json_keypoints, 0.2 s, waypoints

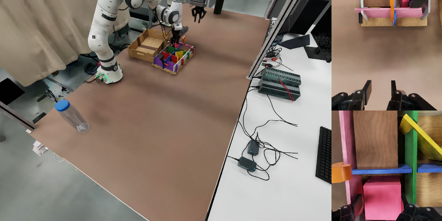R 280 44 73, 0 0 -100, -8 -100 0, 68. L 381 280 213, -1 -10 -99, -100 8 0, 38. Camera 852 -1152 858, -30 50 -81, 88 48 -2
{"right": {"points": [280.2, 43.8, 193.0, 283.5, 88.1, 73.2, 276.7, 0.4, 72.8]}, "left": {"points": [382.3, 292.5, 332.7, 352.1, 282.2, 213.5, 409.7, 277.7, 213.2]}}

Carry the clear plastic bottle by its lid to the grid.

{"right": {"points": [279.4, 42.1, 230.8, 281.9, 85.0, 110.4, 274.8, -2.6, 111.1]}, "left": {"points": [382.5, 292.2, 332.8, 352.6, 282.0, 213.4, 410.6, 277.5, 213.4]}}
